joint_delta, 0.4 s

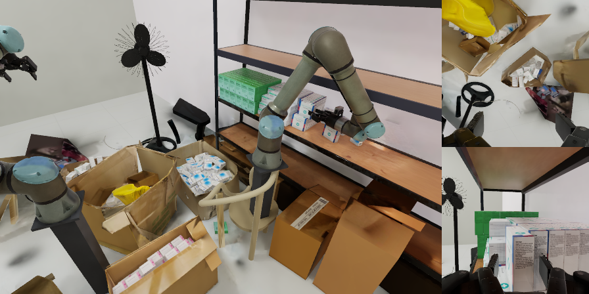R joints -30 -65 116 -54 -40 3, 170 -864 802, 98 18 -2, 18 -98 0, 54. L joints 72 -127 111 -103 -83 -15, 371 529 1087, 48 -2 -88, 2 100 -2, 87. Camera -802 60 1399, 77 -27 -57, -33 -94 0

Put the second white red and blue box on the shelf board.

R504497504499504500500
